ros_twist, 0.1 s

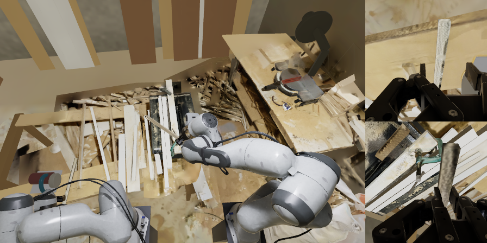R 379 27 475, 25 35 -91, -79 62 2, 17. L 178 822 92, 39 0 -92, 0 100 0, 58. Camera -144 38 1461, 54 -2 -84, -4 -100 0

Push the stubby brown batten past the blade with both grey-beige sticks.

right_twist: {linear: {x: 0.025, y: -0.109, z: 0.022}, angular: {x: -0.04, y: 0.04, z: -0.13}}
right_gripper: {position: 0.000}
left_twist: {linear: {x: 0.051, y: -0.005, z: -0.097}, angular: {x: -0.05, y: 0.03, z: -0.01}}
left_gripper: {position: 0.046}
